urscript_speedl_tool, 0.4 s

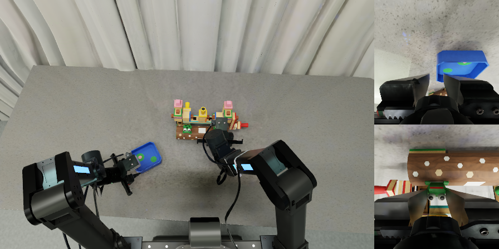R 109 856 371, 4 65 76, -100 0 5, 28. L -218 879 218, 56 77 31, -48 0 88, 25. Camera 936, -2 90 43, 100 2 0

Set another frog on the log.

speedl(in_tool([-0.001, 0.001, 0.000, -0.01, 0.00, 0.00]), a=5) # right
rq_move(132) # right
speedl(in_tool([0.000, 0.000, 0.000, 0.00, 0.00, 0.00]), a=5) # left
rq_move(180) # left
